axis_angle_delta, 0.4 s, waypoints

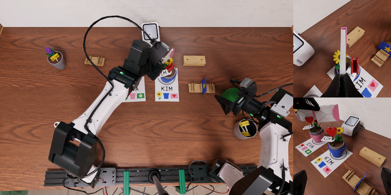R 301 -267 230, 70 65 -30, 68 -73 -1, 87. L 427 -30 228, 55 -58 -59, -74 -67 -3, 6. Camera 32 51 926, 33 -3 -94, -2 -100 3

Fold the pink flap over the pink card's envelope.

right position: 0.0 -0.1 -0.3; rotation: -0.72 0.00 -0.70 0.8; gripper: 8.8
left position: 0.1 0.0 0.0; rotation: 0.25 -0.91 -0.32 0.2; gripper: 0.0
